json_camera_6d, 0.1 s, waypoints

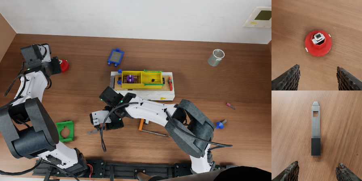R -132 153 799, -49 51 71, -29 -86 42, 43. L -391 -123 817, -19 -30 93, 97 -22 13, 43. Camera 836, 2 -45 -89
{"right": {"position": [-0.132, 0.153, 0.799], "rotation": [-0.819, -0.002, -0.573, -0.290, -0.861, 0.417], "gripper": 0.043}, "left": {"position": [-0.391, -0.123, 0.817], "rotation": [-0.165, -0.928, -0.335, 0.967, -0.219, 0.129], "gripper": 0.043}}

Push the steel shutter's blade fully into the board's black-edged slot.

{"right": {"position": [-0.133, 0.155, 0.798], "rotation": [-0.815, 0.002, -0.579, -0.299, -0.858, 0.418], "gripper": 0.044}, "left": {"position": [-0.391, -0.118, 0.820], "rotation": [-0.160, -0.931, -0.327, 0.969, -0.212, 0.128], "gripper": 0.042}}
